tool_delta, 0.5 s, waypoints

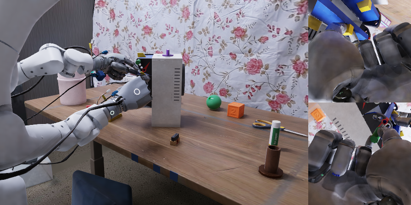R -54 210 933, 9 22 97, -97 25 3, 13, tips -53 -157 226, -52 -177 226, -25 -142 131, -7 -151 124, 12 -154 121. L -55 195 1065, 82 57 1, -4 3 100, 9, tips -49 156 223, -50 173 224, -20 145 129, -1 149 123, 18 154 119. Camera 394, 0 28 96, 100 0 0

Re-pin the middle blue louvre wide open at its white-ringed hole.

R487502496500499500487 L477498490497529504491t500500500
